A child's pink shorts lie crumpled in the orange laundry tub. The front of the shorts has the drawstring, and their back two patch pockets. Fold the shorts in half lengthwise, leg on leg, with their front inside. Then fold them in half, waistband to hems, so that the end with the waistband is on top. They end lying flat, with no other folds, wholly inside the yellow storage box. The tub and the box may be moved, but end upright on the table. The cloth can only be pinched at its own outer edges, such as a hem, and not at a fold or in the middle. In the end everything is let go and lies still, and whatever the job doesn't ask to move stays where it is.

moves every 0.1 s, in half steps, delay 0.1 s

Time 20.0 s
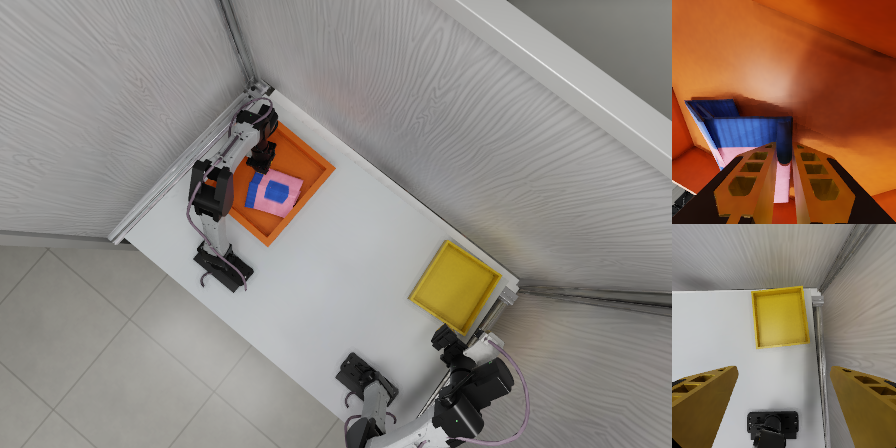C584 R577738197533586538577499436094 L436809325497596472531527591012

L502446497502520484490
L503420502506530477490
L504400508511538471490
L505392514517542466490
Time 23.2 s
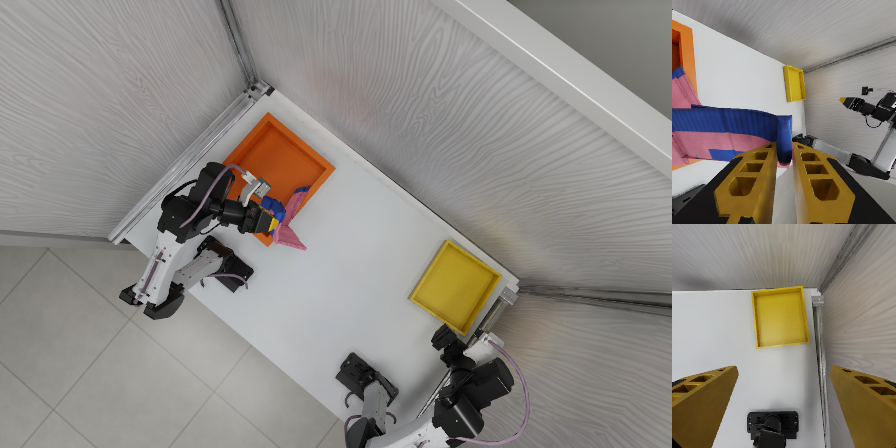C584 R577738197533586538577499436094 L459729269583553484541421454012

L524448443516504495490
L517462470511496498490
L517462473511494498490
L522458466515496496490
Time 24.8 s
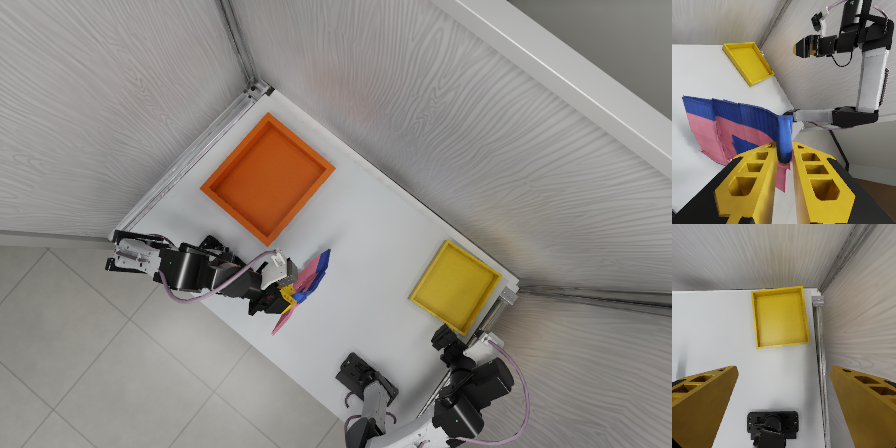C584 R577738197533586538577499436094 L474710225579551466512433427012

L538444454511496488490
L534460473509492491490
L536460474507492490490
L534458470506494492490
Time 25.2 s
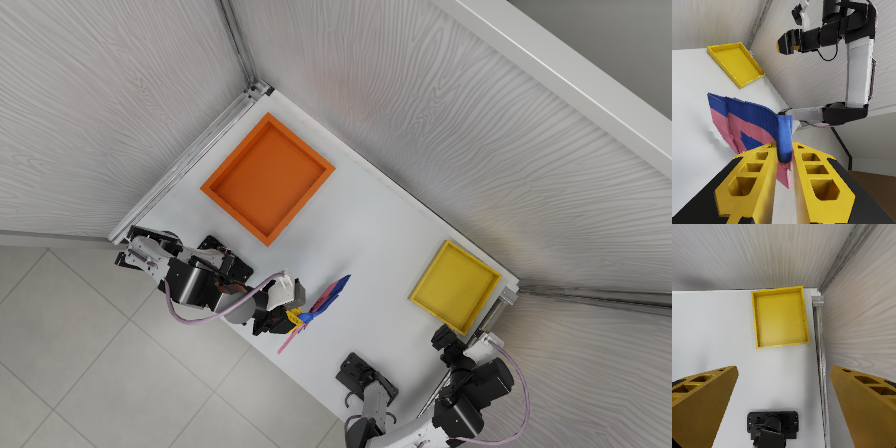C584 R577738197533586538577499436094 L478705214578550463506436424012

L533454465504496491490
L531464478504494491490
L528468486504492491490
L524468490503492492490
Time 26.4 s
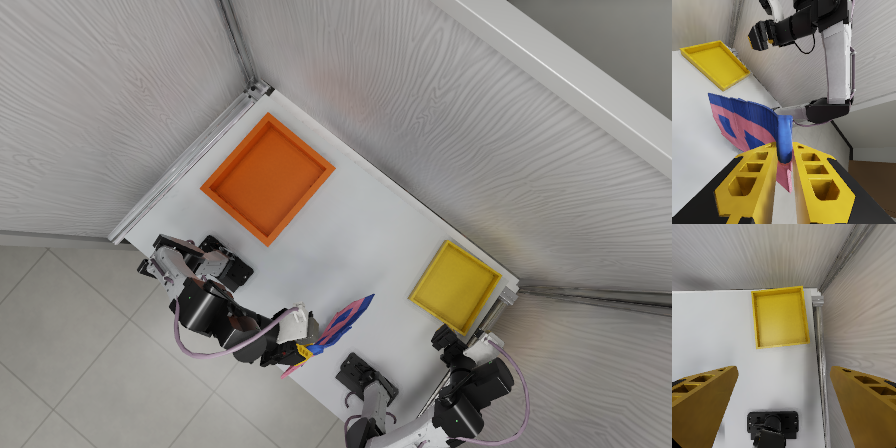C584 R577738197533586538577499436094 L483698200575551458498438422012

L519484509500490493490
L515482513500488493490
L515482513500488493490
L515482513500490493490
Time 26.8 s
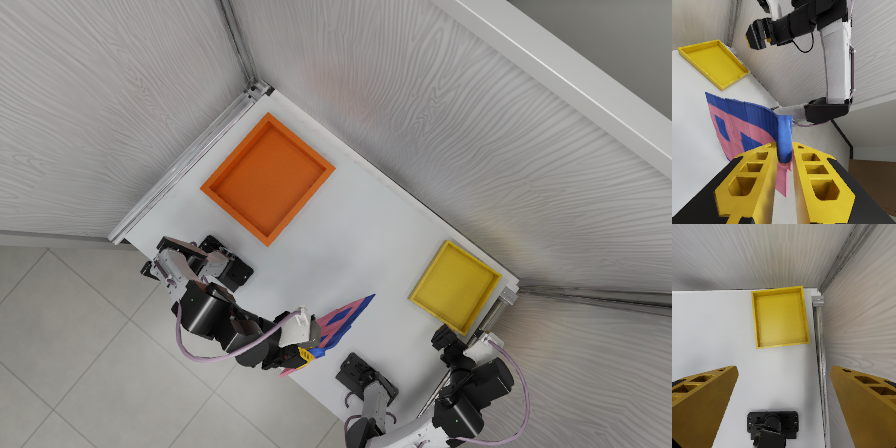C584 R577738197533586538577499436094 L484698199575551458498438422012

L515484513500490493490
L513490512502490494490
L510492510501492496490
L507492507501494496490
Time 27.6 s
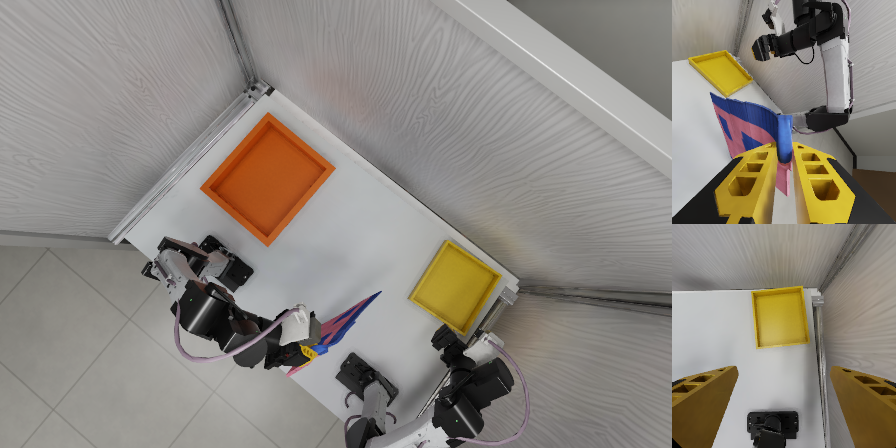C584 R577738197533586538577499436094 L486696201579549462500439421012

hold
hold
hold
hold
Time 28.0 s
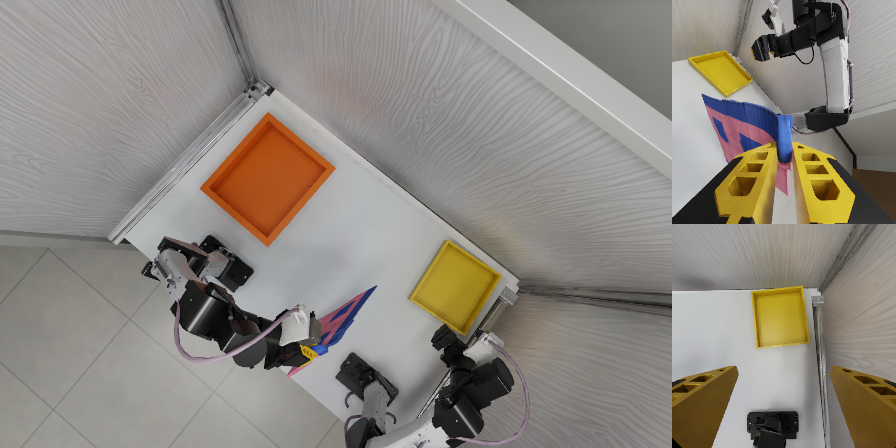C584 R577738197533586538577499436094 L486696201579549462500439421012

hold
hold
hold
hold
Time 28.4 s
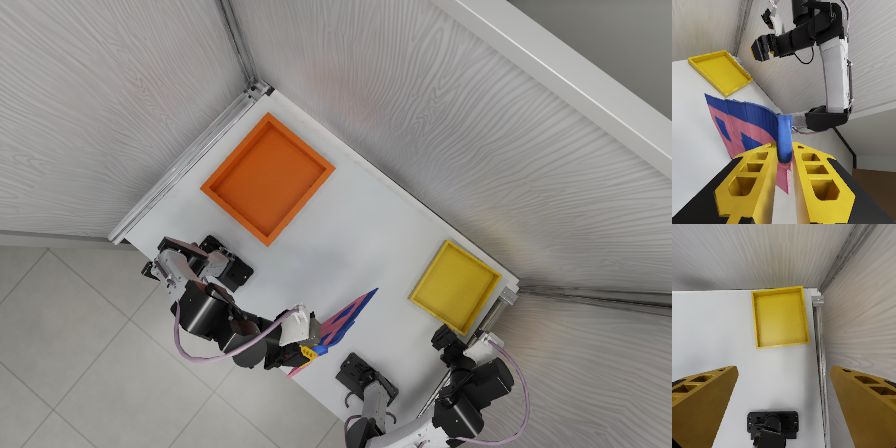C584 R577738197533586538577499436094 L486696201579549462500439421012

hold
hold
hold
hold
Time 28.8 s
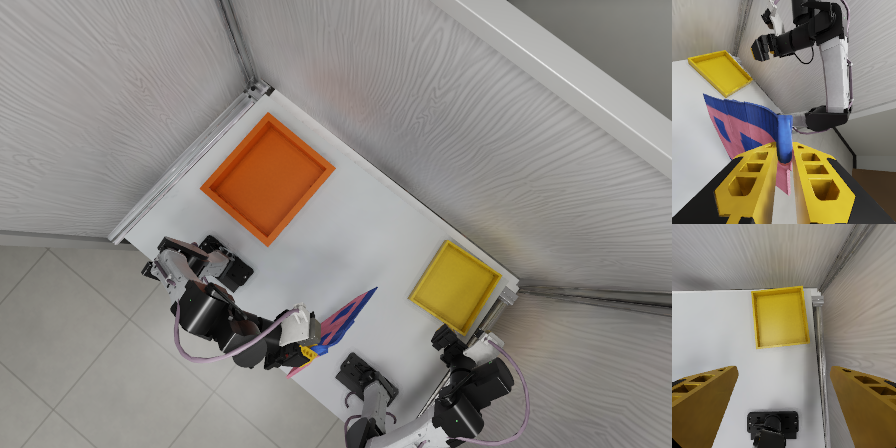C584 R577738197533586538577499436094 L486696201579549462500439421012

hold
hold
hold
hold
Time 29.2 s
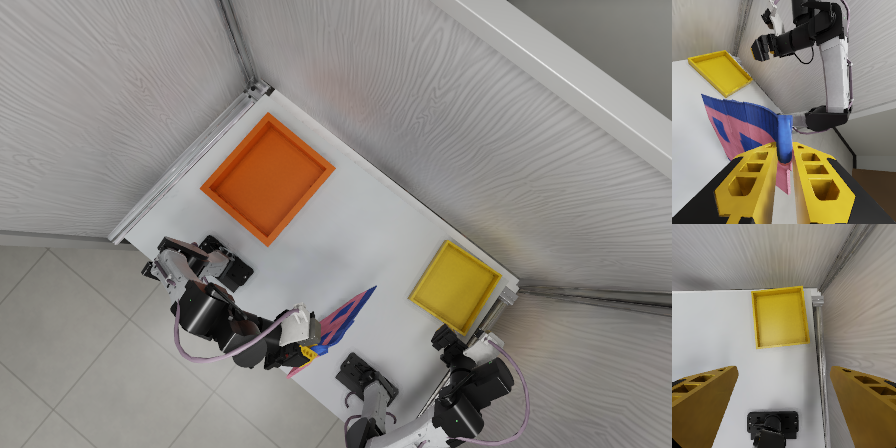C584 R577738197533586538577499436094 L486696201579549462500439421012

hold
hold
hold
hold
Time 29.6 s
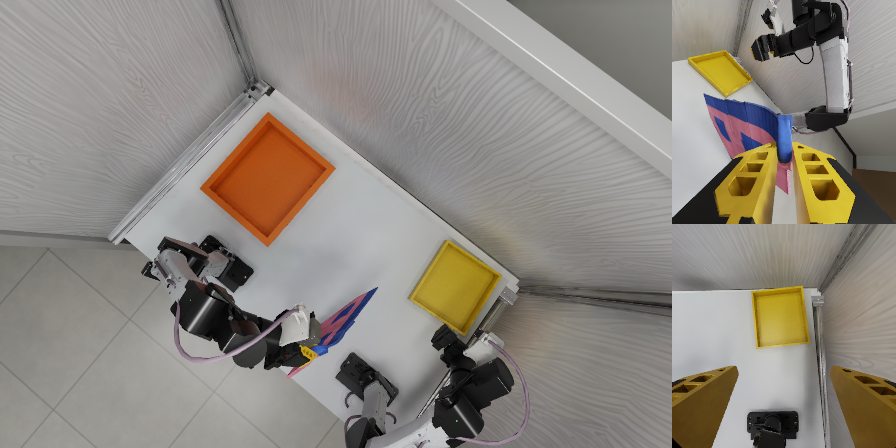C584 R577738197533586538577499436094 L486696201579549462500439421012

hold
hold
hold
hold
hold
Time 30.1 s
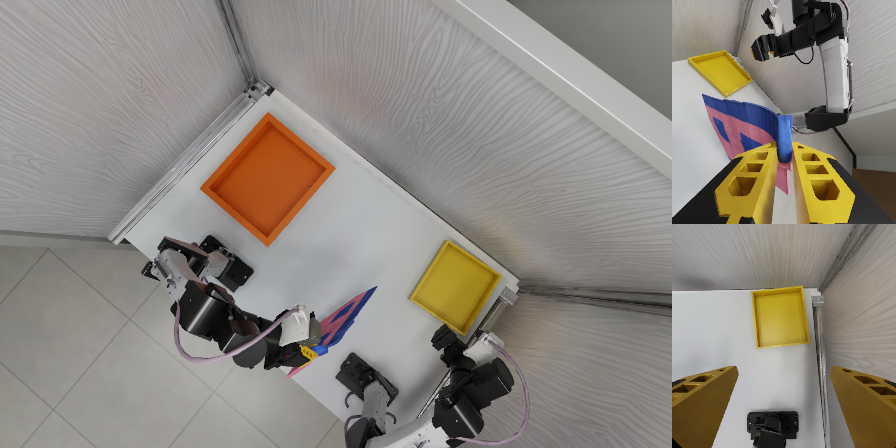C584 R577738197533586538577499436094 L486696201579549462500439421012

hold
hold
hold
hold
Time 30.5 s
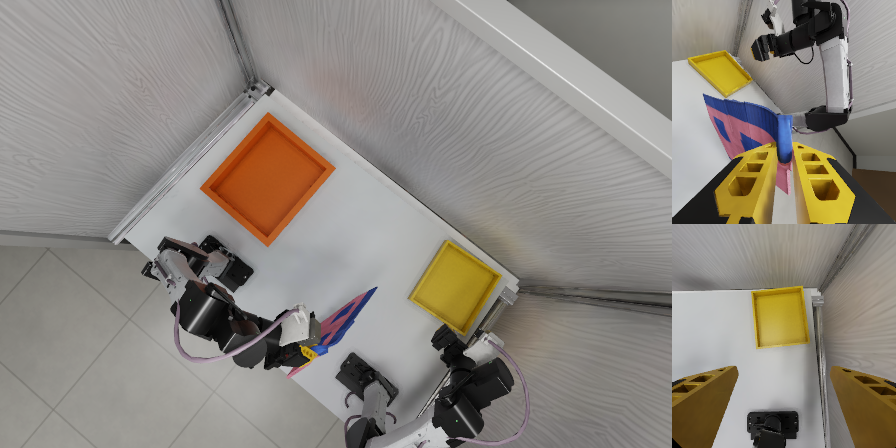C584 R577738197533586538577499436094 L486696201579549462500439421012

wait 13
L493502510499498502490
L487502518498494503490
L470502538495488504490
L454502556494480505490
L442496576492474504490
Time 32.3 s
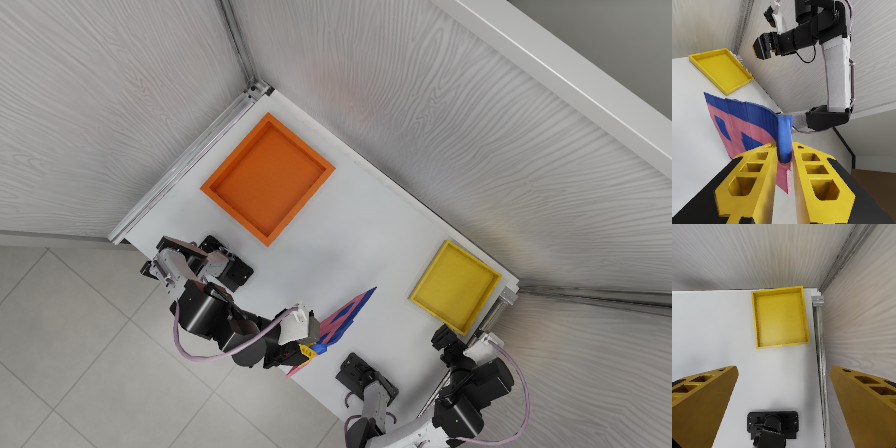C584 R577738197533586538577499436094 L484697202578550463502438422012

L438494589489468502490
L446500584490468503490
L449506587490466503490
L455512589490462503490
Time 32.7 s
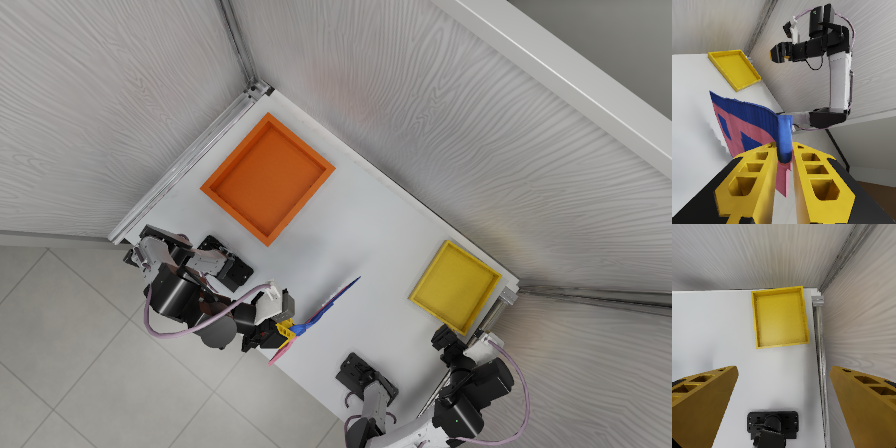C584 R577738197533586538577499436094 L474694212582548468510433426012

L454514590491462506490
L452514594490460503490
L455512593487460501490
L455516593487460501490
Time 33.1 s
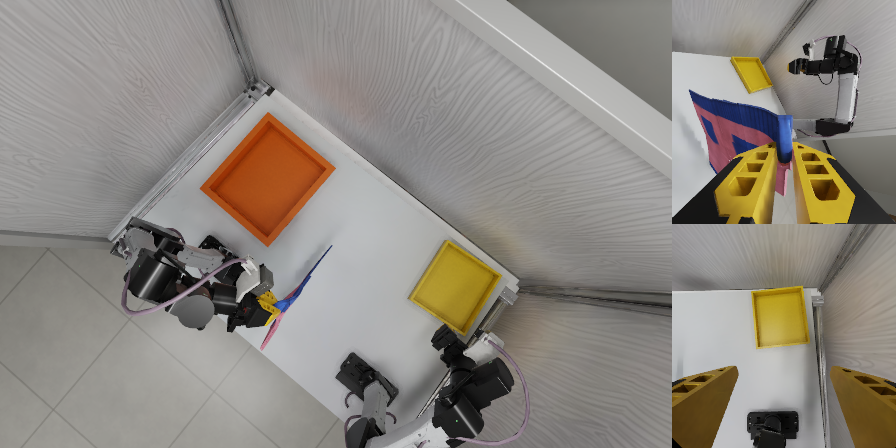C584 R577738197533586538577499436094 L465695224586546478521429433012

L456518594486460499490
L459522591486460499490
L462524586487462498490
L470528579485466497490
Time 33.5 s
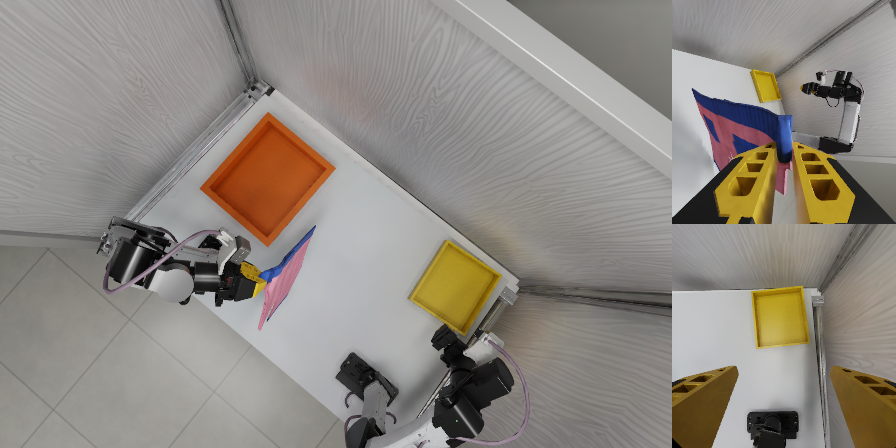C584 R577738197533586538577499436094 L458696239590543494532423445012

L472532579483470493490
L482540566484480495490
L501554540488496499490
L524562515491512499490
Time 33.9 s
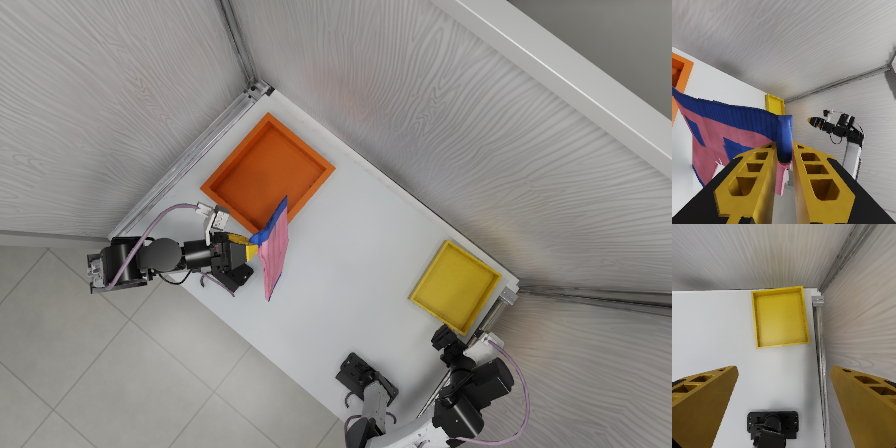C584 R577738197533586538577499436094 L453700257591537517541417462012

L532564504493518500490
L543566492496514502490
L551562478499512502490
L555564478499506504490
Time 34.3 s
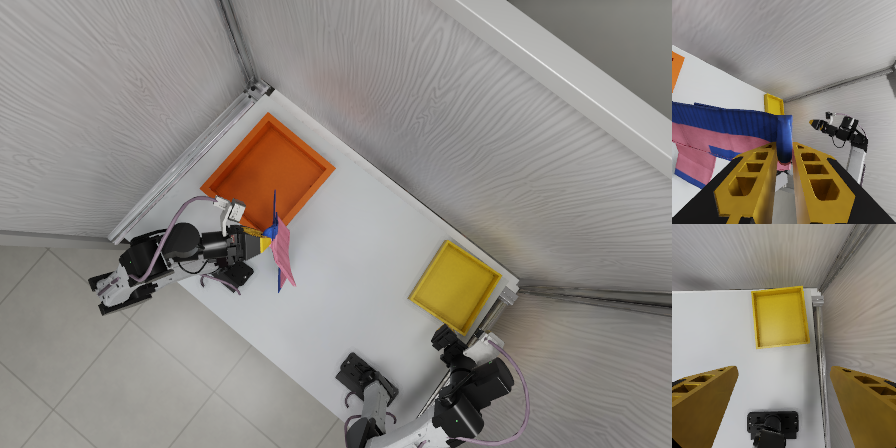C584 R577738197533586538577499436094 L460708258593535510536415462012

L558562498499492509490
L564558507499488512490
L570556509499486514490
L570566509500486517490
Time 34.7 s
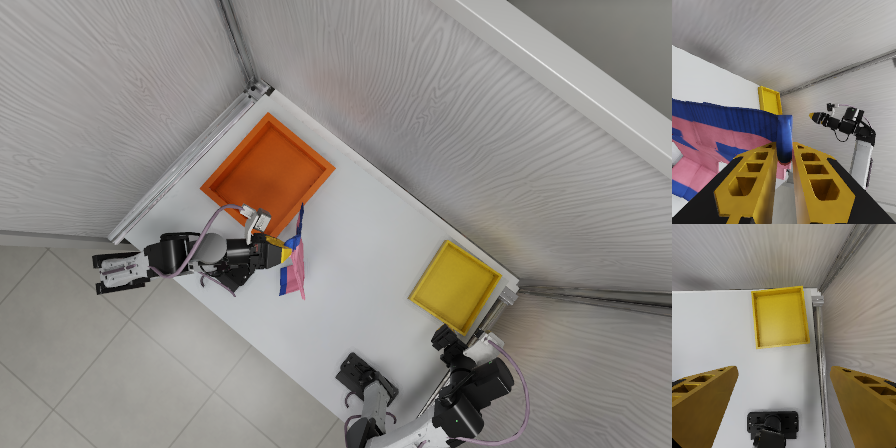C584 R577738197533586538577499436094 L471714254593536505535415460012

L569568508501488516490
L562566506501488513490
L564570504502490514490
L560566502502492514490
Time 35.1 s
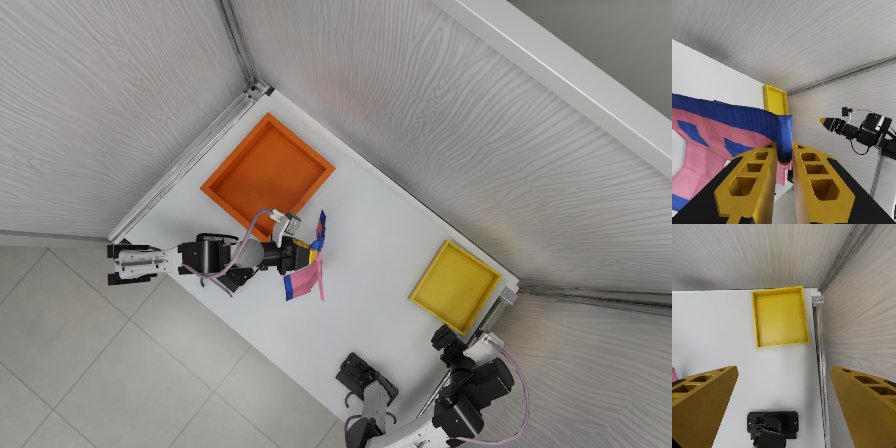C584 R577738197533586538577499436094 L485723253590542507541418461012

L560568502502492514490
L560570502503492517490
L562570500503492517490
L562568500504492515490
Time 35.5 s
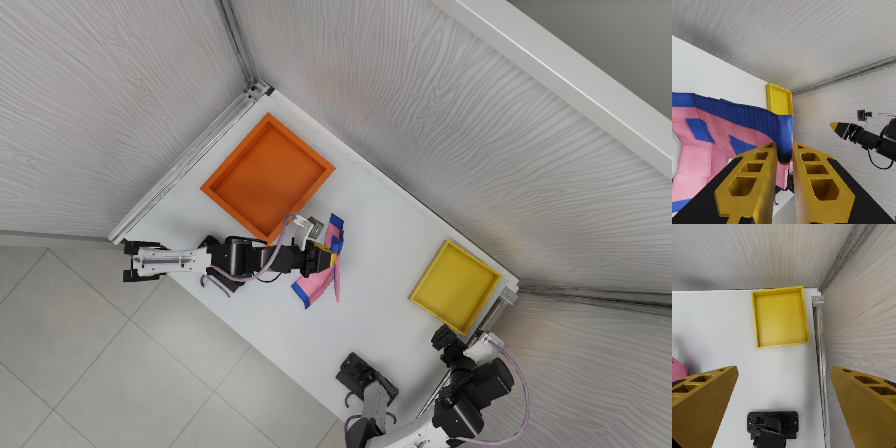C584 R577738197533586538577499436094 L497732251588547508546421461012

L562562500504494515490
L560558502504494515490
L562550500503494512490
L564538500504494508490
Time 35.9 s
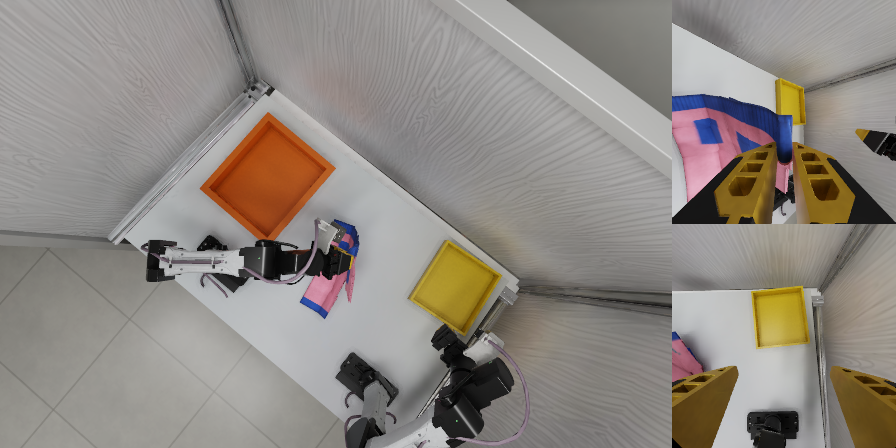C584 R577738197533586538577499436094 L508745250582556509555427460012

L564532500504494505490
L564534500503494507490
L562542500503496510490
L560544499503496510490
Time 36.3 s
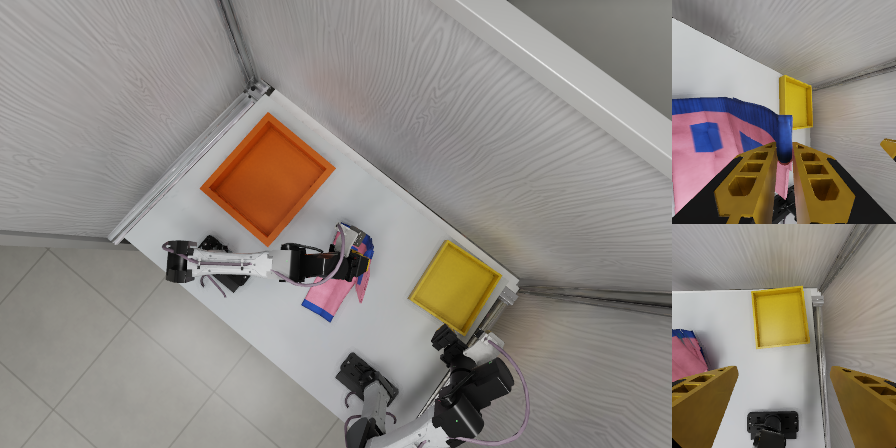C584 R577738197533586538577499436094 L519754248578561509559431459012

L560544499503496510490
L558546498505498511490
L560550499505498511490
L557552500505500514490
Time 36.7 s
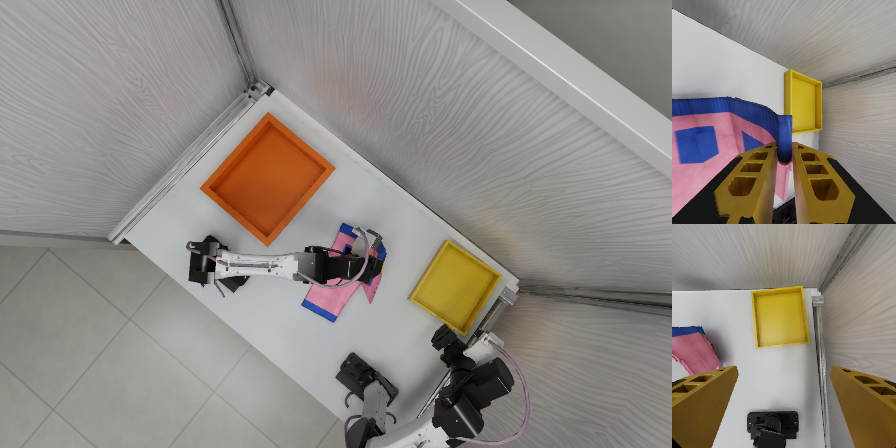C584 R577738197533586538577499436094 L529764247573567509564436458012

L554556500505502514490
L552558500504504515490
L548560498504504515490
L547566497499508514490
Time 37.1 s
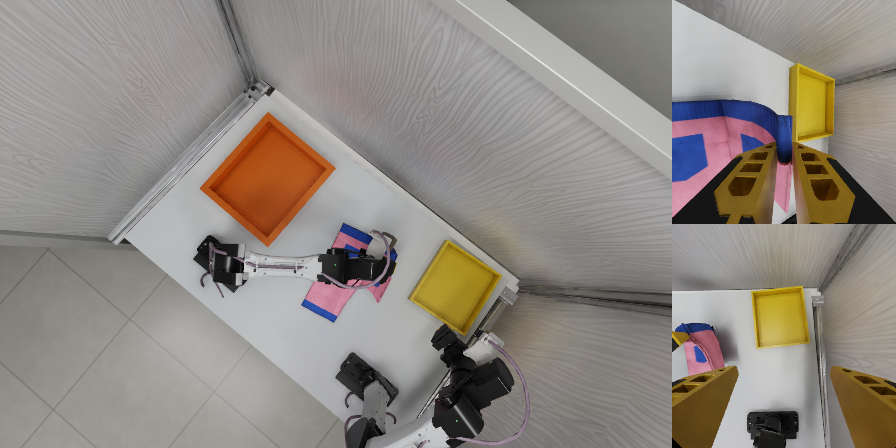C584 R577738197533586538577499436094 L538774246568573509569441458012

L547570497495510514490
L544572497493512513490
L540574499489514512490
L538576505485516511490
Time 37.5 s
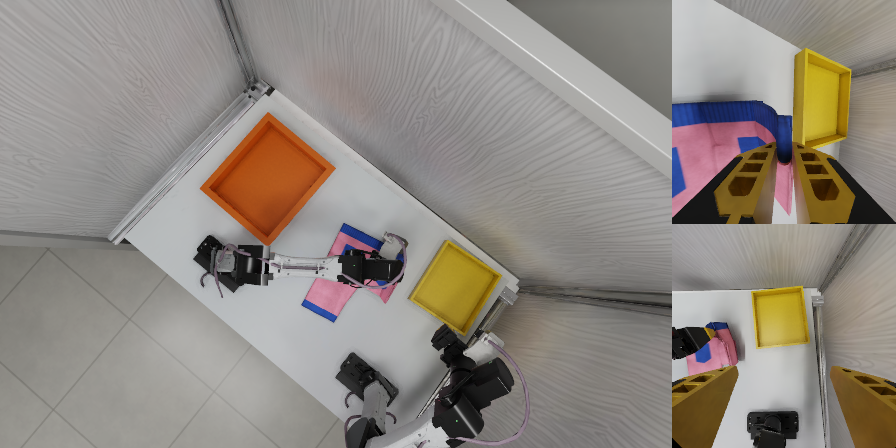C584 R577738197533586538577499436094 L546786244563578505571445456012

L537570510481514509490
L526548509486512505490
L519540504489510509490
L515538503490508510490
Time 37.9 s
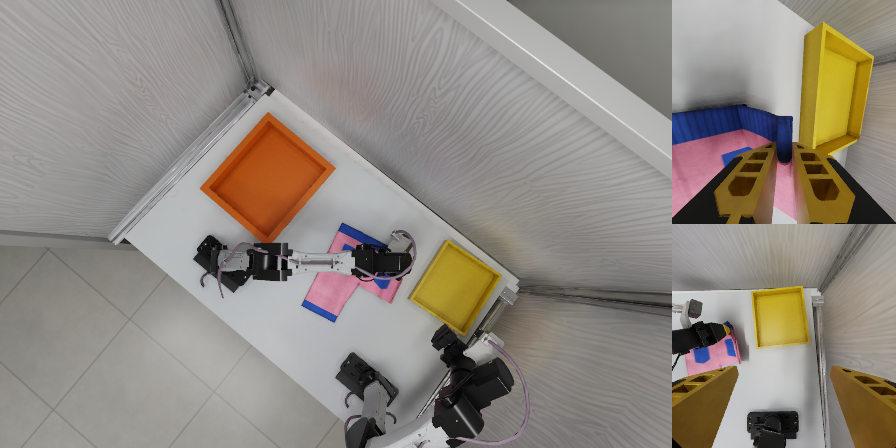C584 R577738197533586538577499436094 L551797244559581495571445457012

L515542506492508511490
L509546511492506514490
L505540514493504513490
L503532512498502513490
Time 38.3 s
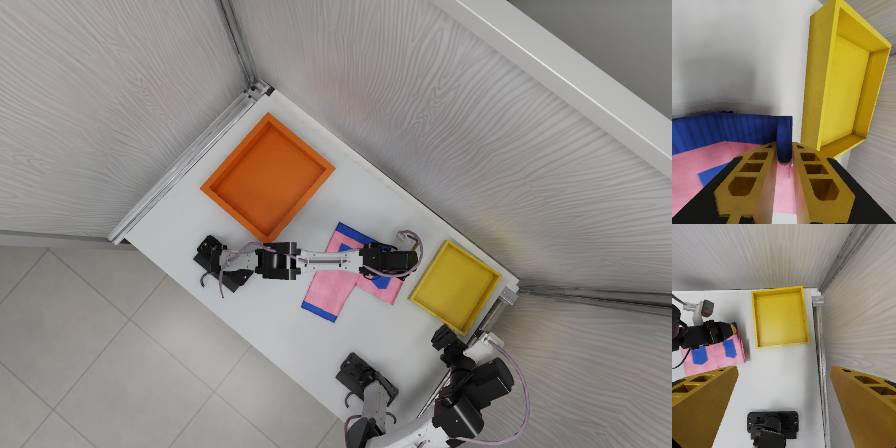C584 R577738197533586538577499436094 L553802243555583489573447457012

L502528514503502517490
L502528514504500518490
L504528515505500516490
L502530514507500517490
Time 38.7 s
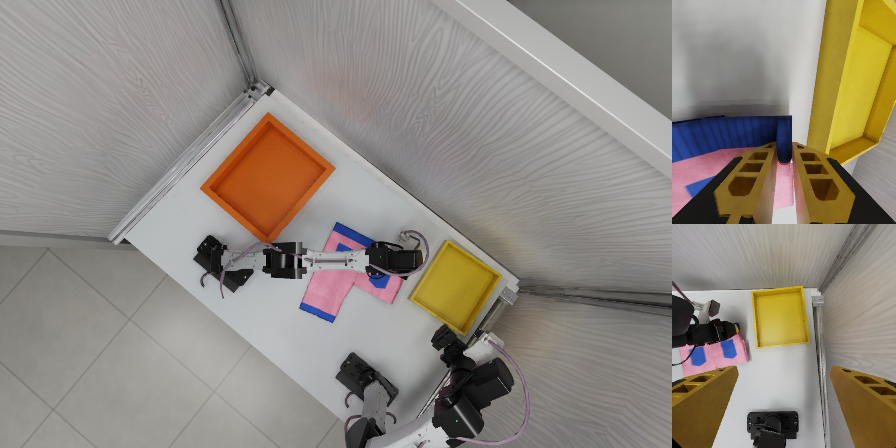C584 R577738197533586538577499436094 L554805242547587488577453457012

L503526512507500515490
L504520515507500507490
L500514517506500505490
L498510516505500504490
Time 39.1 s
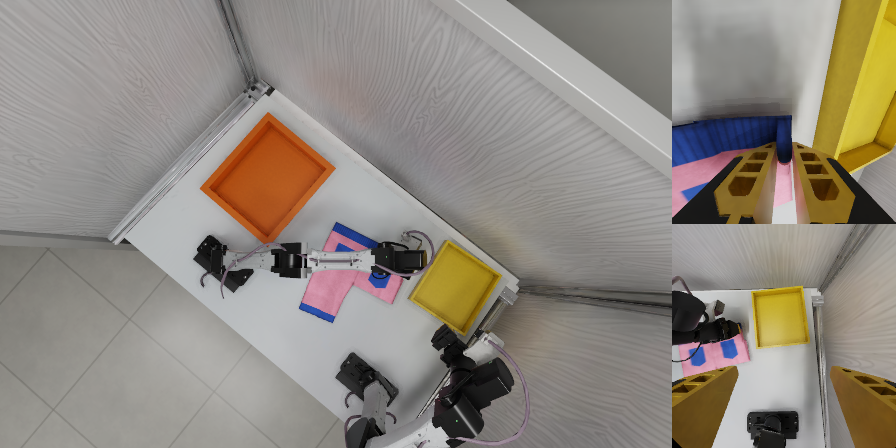C584 R577738197533586538577499436094 L554807243542590488580458457012

L498510516505500504490
L495514516505500504490
L495514514
L496510509
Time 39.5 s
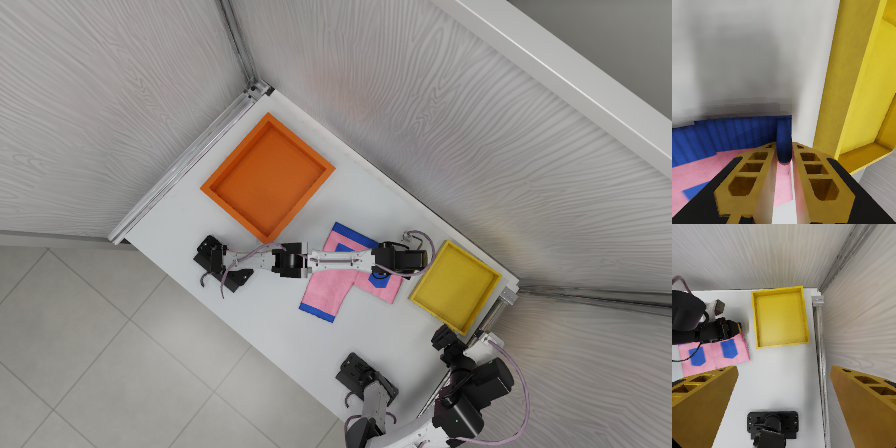C584 R577738197533586538577499436094 L555807243541590489579458456012

L495510506
L495508506
L498504506
L496502505
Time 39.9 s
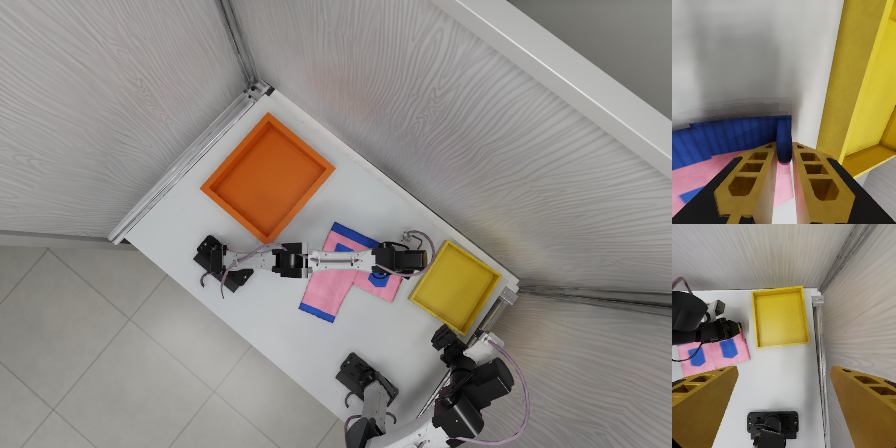C584 R577738197533586538577499436094 L554808243541591490579459455012

L498502503
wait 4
L497502500500498500519
L497502500500498500519
L500498500500498500515
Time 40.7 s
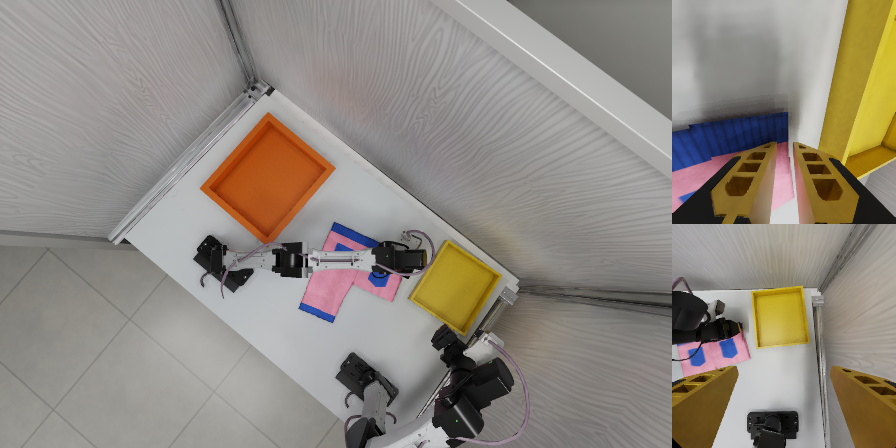C584 R577738197533586538577499436094 L554810244540591490580461455022

L506488499
L507486500
L506486499
L506470499
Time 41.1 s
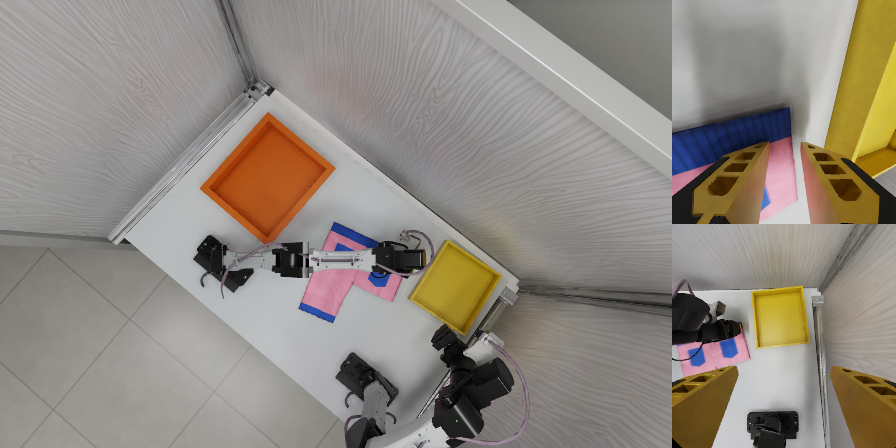C584 R577738197533586538577499436094 L553810244539592491580461455029

L504456498
L493424503
L485402507
L463404517501500498500
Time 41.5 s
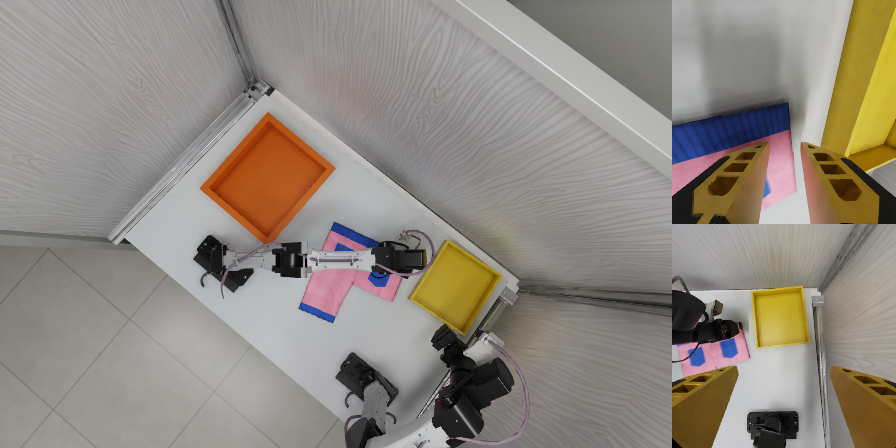C584 R577738197533586538577499436094 L551808244536593491582464455029

L452398529504500498505
L435408535506502502505
L448440527505502504500
L441466527504504508500
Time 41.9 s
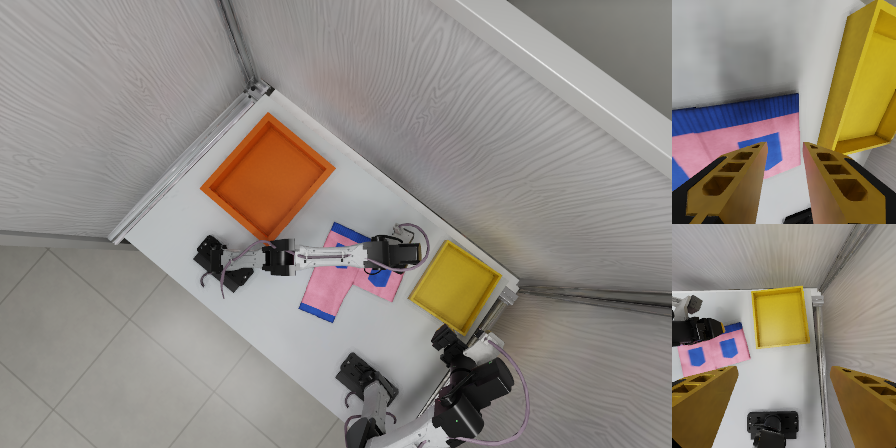C584 R577738197533586538577499436094 L544796249535594492583466456034

L430482528505504511500
L417480533505506514500
L438470527505506506500
L441466527505504506500
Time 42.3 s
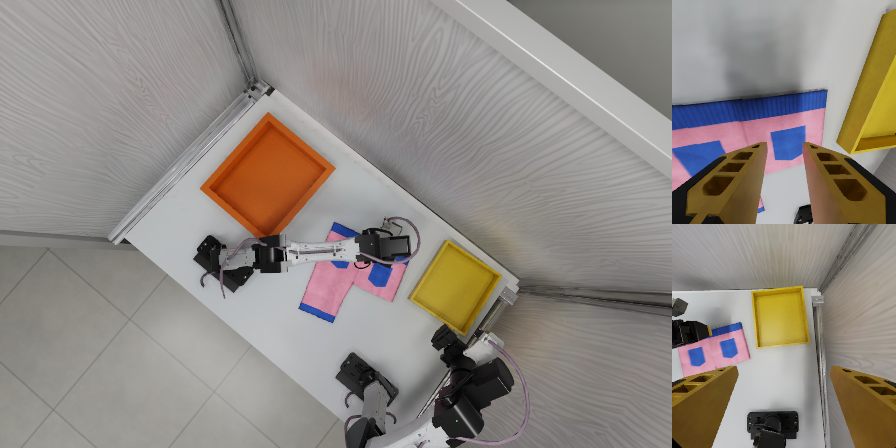C584 R577738197533586538577499436094 L533795254527596494586473456034

L428474527504504508500
L415482532505504511500
L436480527504504508500
L438480527504502505500
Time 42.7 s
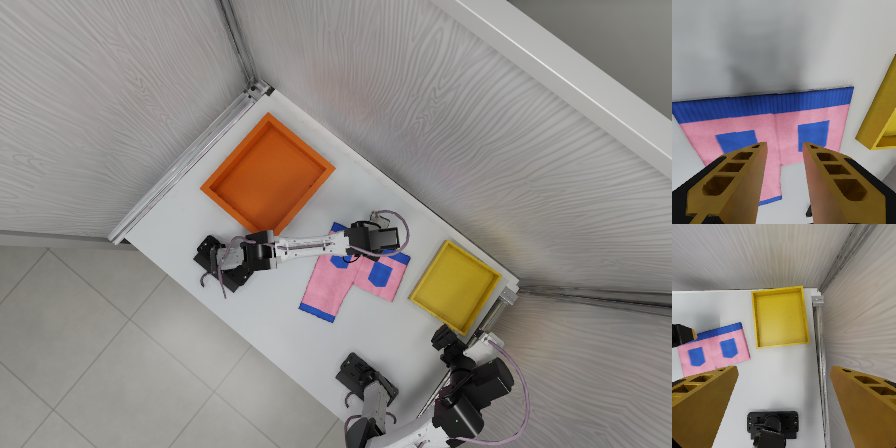C584 R577738197533586538577499436094 L522794259521598495588479456034

L430484525504502508500
L416486530502502511500
L440482525503502507500
L438494524503502507500
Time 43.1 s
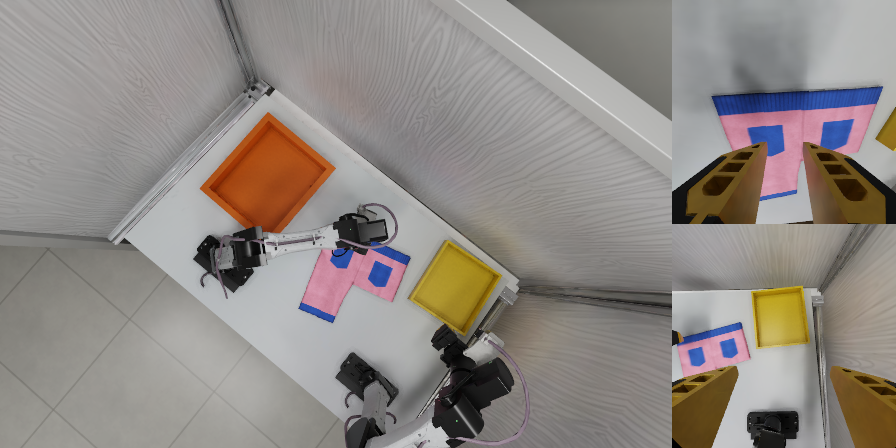C584 R577738197533586538577499436094 L512793264515599496589485458034

L435506522503502507500
L432512522501500508500
L442508522503500507500
L454506519
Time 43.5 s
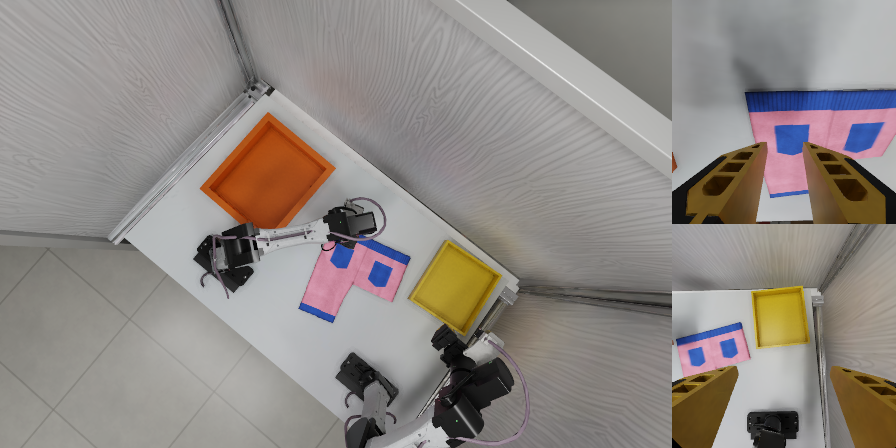C584 R577738197533586538577499436094 L502796268509600497591491460034

L463504513500502503500
L469502509
L475502507502502501500
L478500504
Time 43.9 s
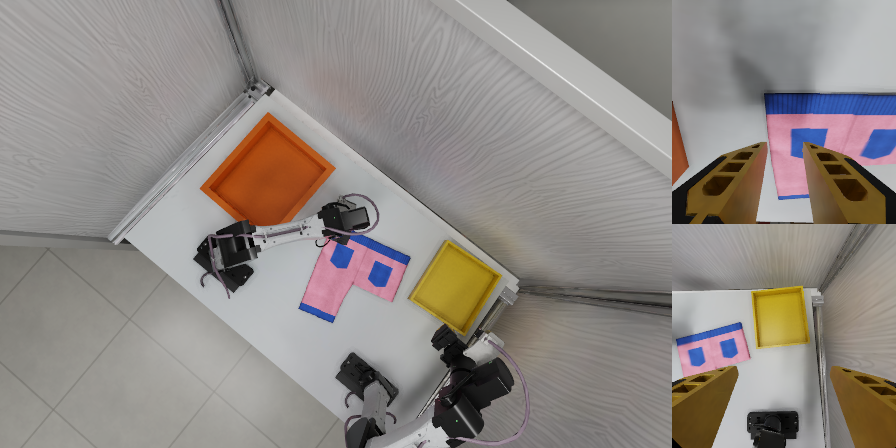C584 R577738197533586538577499436094 L496799270506600497592493461034

L479498505
L479498505502502501500
L479498505
L482498504
